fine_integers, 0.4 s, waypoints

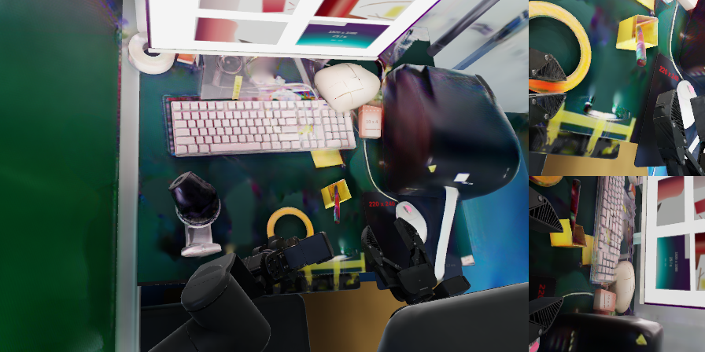R 269 -270 82, 93 20 -31, 21 -98 0, 74. L 224 -95 25, 21 -63 -75, -95 -31 0, 17. Camera 152 200 872, 26 -25 -93, -6 -97 24
26918,-26990,8181,-24353,-2537,-17693,7409,22411,-9506,2473,21057,-15209,8036,1652

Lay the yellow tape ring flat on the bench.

26934,-27061,8088,-24352,-2548,-17692,7354,22399,-9706,2073,21048,-15187,8045,0
